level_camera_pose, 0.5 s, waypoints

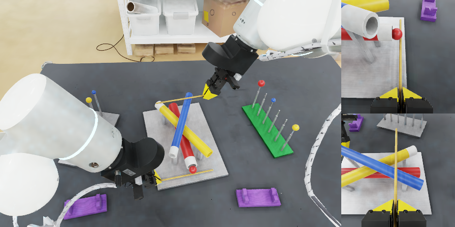R 101 472 481, -47 87 -14, -22 4 97, 3. L -45 560 265, 48 87 9, 21 -1 -98, 4. Camera 592, -1 75 66, 100 1 0
R525618370453587486478504597003 L489640316548587509521499402004

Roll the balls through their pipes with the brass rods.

R522620387452587489478501598000 L489640316548587509521499402000
